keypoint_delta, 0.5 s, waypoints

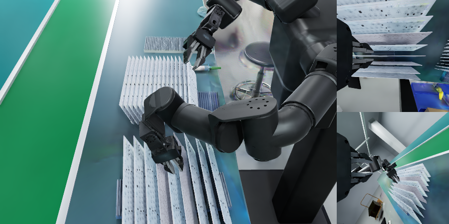R 80 596 896, -36 30 -88, 81 56 -15, 29. L 27 833 646, 37 93 3, 93 -37 8, 20. Camera 983, 0 67 74, 100 0 0

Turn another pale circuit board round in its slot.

R500500500496497501504502499 L507522503504498500496501499
